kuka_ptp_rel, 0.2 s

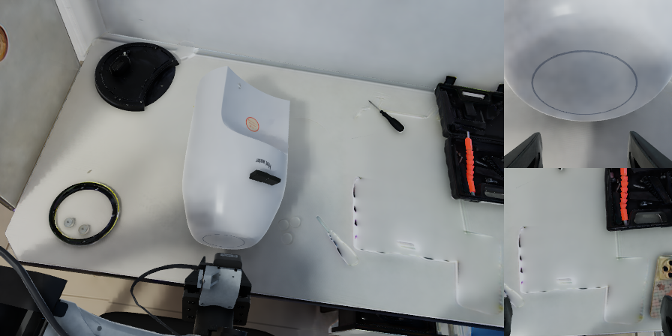R joints -13 77 98 -84 -6 -10, 274 -444 312, 46 0 -89, -2 -100 -1, 98. L joints -94 129 94 -70 -62 -107, 121 9 91, 89 6 -46, 7 -100 0, 57. Camera -9 2 720, 47 -3 -88, 14 -98 11

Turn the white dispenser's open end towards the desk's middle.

L: PTP_REL {A1 -0.02, A2 -0.48, A3 -0.51, A4 0.58, A5 0.06, A6 0.54}
L: GRIP(56.1)
